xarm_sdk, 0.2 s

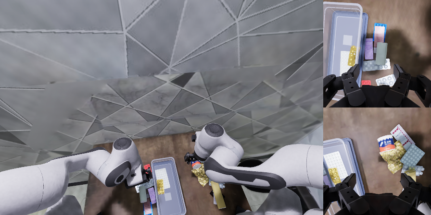R 288 -143 192, 0 3 -100, -5 -100 -3, 85. L 206 155 165, -17 -13 -98, -25 96 -9, 66. Camera -42 72 1067, 63 -4 -77, -4 -100 1
right.set_servo_cartesian([287.7, -143.3, 191.9, -178.6, 0.2, -2.7])
right.set_gripper_position(849)
left.set_servo_cartesian([206.0, 155.5, 164.9, -174.8, -11.4, -166.3])
left.set_gripper_position(658)

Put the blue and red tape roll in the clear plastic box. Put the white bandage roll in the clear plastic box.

right.set_servo_cartesian([315.8, -160.5, 153.5, -180.0, 0.0, 6.1])
left.set_servo_cartesian([208.3, 164.9, 126.2, -174.5, -13.3, -170.2])
left.set_gripper_position(660)
